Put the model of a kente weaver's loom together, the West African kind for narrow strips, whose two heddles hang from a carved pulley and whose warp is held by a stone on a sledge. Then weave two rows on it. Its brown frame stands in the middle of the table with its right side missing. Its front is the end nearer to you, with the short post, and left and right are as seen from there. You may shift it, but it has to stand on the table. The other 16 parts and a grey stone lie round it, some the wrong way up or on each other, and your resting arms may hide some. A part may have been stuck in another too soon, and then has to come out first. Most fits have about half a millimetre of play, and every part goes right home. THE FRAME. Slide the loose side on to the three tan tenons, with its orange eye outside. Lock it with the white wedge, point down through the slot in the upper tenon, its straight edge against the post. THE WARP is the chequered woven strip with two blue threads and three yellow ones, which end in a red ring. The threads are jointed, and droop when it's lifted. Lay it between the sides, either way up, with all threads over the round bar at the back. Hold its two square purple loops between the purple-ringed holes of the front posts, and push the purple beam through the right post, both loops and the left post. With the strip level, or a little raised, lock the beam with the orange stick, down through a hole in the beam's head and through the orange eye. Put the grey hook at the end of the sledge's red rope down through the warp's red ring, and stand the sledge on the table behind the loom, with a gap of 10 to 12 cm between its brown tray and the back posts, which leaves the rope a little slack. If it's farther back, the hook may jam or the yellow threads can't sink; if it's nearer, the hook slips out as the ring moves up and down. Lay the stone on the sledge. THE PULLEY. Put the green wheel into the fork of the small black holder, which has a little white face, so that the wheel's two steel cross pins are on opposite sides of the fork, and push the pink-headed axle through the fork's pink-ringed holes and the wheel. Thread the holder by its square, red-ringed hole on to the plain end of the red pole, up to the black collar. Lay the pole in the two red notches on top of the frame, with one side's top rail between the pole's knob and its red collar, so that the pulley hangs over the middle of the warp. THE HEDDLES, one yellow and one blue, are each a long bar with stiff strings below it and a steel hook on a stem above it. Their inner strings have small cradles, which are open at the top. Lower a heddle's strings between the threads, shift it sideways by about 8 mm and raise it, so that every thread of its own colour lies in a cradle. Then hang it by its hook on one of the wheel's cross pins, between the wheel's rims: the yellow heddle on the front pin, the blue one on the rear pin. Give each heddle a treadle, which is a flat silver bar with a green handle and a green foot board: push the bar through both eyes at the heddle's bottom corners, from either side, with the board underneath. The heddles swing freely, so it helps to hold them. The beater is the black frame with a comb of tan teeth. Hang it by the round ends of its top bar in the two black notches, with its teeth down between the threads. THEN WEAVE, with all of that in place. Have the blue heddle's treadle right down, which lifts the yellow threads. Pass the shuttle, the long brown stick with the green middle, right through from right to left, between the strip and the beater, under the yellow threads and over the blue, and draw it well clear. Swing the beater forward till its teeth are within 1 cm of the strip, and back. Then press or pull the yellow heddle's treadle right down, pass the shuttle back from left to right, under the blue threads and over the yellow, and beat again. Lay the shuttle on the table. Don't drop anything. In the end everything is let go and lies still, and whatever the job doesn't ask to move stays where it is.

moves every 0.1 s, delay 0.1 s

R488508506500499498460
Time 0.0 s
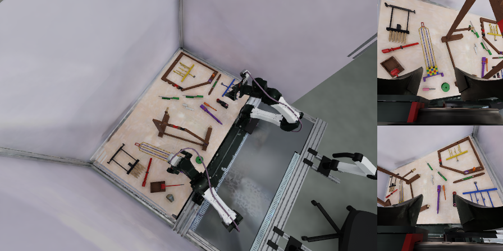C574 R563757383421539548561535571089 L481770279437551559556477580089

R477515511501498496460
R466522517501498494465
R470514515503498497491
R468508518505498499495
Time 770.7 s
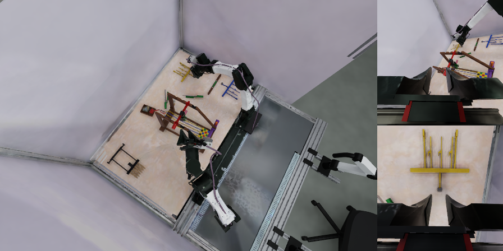C574 R512812446447577535554499584037 L497706303496502600583556502039

R499498501 L493510506496498496500
R499498501 L493510506496498497500
R499498500 L493510506496498497500
R499498500 L493510506496498496500
R499498501 L493510506496497496500
R499498501 L493511506496497496500
R499498501 L492511506496497496500
R499498500 L493511506496498496500
R499498500 L493511507495498496500
R499498501 L493512508495498496500
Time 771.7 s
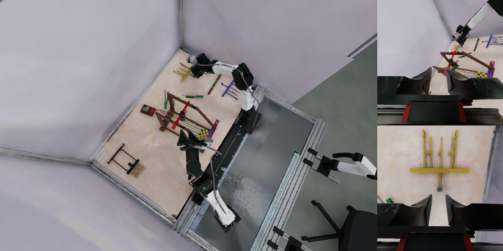C574 R512812446447577535554499584037 L498706303496502600583556502039

R499498501 L492512507495498496500
R499498501 L493511506496498496500
L493511507496498496500
L493511507496498496500
L492512507495498496500
L492511507495498496500
L492511507495498496500
R498508502 L493511507496498496500
R497515503 L493510506496498496500
R496520503 L493511506496498496500
R498519502 L492512507495498496500
R498517501 L492512508495498496500
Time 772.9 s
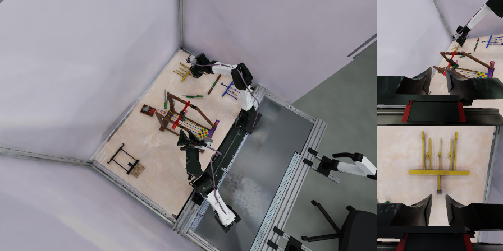C574 R511815448446577535554499584037 L498706303496502600583556502039

R499515501 L492512508495498496500
R499516500 L493511507496498496500
R500517500 L493510506496498496500
R500517499 L493511506496498496500
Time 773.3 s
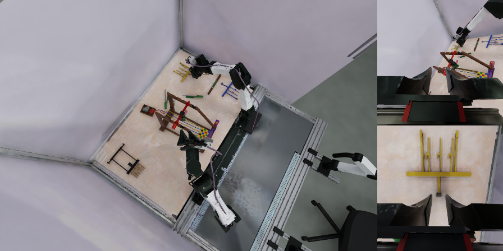C574 R510817449446576536554499584037 L498706303496502600583556502039

R500517499 L492511507495498496500
R500516498 L492511507495498496500
R501514498 L492512508495498496500
R502511497 L493510506496498496500
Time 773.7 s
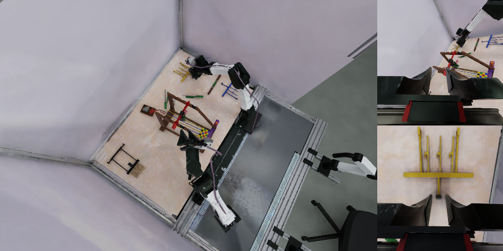C574 R509820449446576536554499584037 L498706303496502600583556502039

R503508497 L493510506496498497500
R503508497 L493510506496498497500
R504508496 L493511507496498496500
R503508496 L492511507496498496500
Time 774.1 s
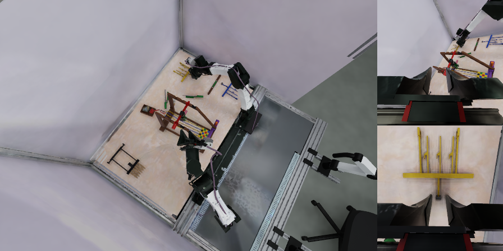C574 R509820449446576536554499584037 L498706303496502600583556502039

R503509496 L492512507495498496500
R503509496 L492512508495498496500
R504509496 L493512508495498496500
R504508496 L493511507496498496500
R504509496 L493511506496498496500
R504509496 L493511507496498496500
R504509496 L492512507495498496500
R504509496 L492512508495498496500
R503509496 L492512507495498496500
R504509496 L492511507496498496500
R503508496 L493511506496498496500
R504508496 L493511507496498496500
R503508496 L493511507496498496500
R503508496 L492512508495498496500
R503508496 L492512508495498496500
R504508496 L492512508495498496500
R504508496 L492511507496498496500
R503508496 L493511506496498496500
R503508496 L494509505496498497500
R503508496 L494509505496498497500
R503507496 L494509505496498497500
R503507496 L494508505497498497500
R503506496 L494508506497498497500
R503506497 L495508506497499497500
R504506497 L495508506497499497500
R504506497 L495508506497499497500
R503506496 L495508506497499497500
R503506496 L495508505497499497500
R503506496 L495508506497499497500
R504506496 L494508506497498497500
R503506496 L494508506497498497500
R503506496 L495508506497499497500
R503506496 L495508506497499497500
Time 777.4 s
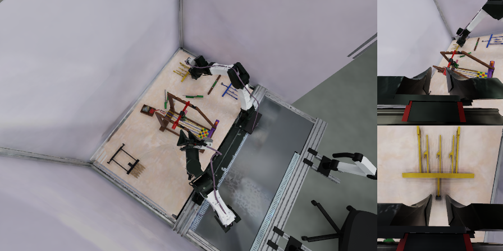C574 R509821449446576536554499584037 L497706303495503600583556502039

R503506496 L495508506497499497500
R504506497 L495508506497499497500
R503505497 L495508506497499497500
R502504498 L495508506497499497500
R501502498 L495508506497499497500
R502502499 L495508505497499497500
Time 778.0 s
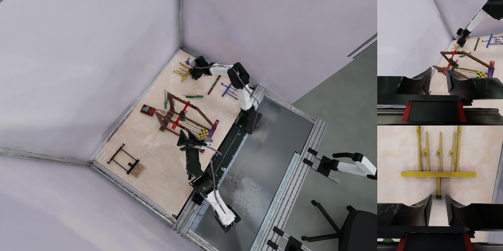C574 R509822449446577535554499584037 L497706303495503600583556502039

R501502499 L495507505497499497500
R501502499 L497505503498499498500
R501502498 L498502501
R502502499
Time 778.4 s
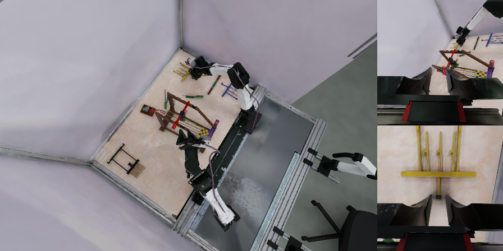C574 R509822449446577535554499584037 L496708304495505600584555501039

R501502499
R501502499
R501502498
R501502499500500500463
R501502499500500500462
R501502499500500500476
